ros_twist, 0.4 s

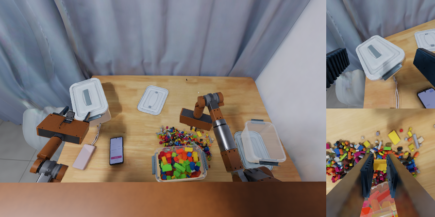R 465 -171 137, 10 -6 -99, -35 -94 3, 16. L 460 400 313, 93 2 -37, -11 -94 -33, 88. Base. Camera 64 -2 920, 57 0 -83, 0 -100 0

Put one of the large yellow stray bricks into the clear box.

right_twist: {linear: {x: -0.111, y: 0.035, z: 0.149}, angular: {x: 0.04, y: 0.00, z: 0.39}}
right_gripper: {position: 0.000}
left_twist: {linear: {x: 0.000, y: 0.000, z: 0.000}, angular: {x: 0.00, y: 0.00, z: 0.00}}
left_gripper: {position: 0.088}
cmd_vel: {linear: {x: 0.000, y: 0.000}, angular: {z: 0.000}}
